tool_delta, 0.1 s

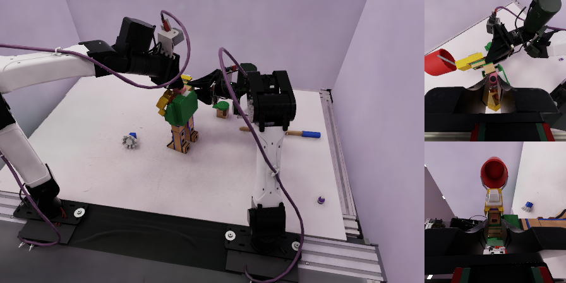R -65 520 770, -94 -4 35, -4 100 0, 31. L -98 464 715, 66 47 59, 68 -3 -73, 17. Camera 727, 0 71 70, 100 0 0

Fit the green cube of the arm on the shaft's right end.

R498502502499498500488 L491505506497497501486
